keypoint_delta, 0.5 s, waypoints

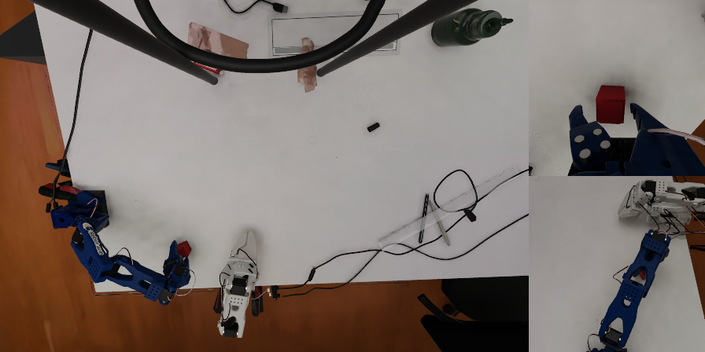R -222 735 -416, -3 100 2, 44 3 -90, 53. Camera 767, 0 97 -25, 100 0 0

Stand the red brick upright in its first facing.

R470444515524506490528491482
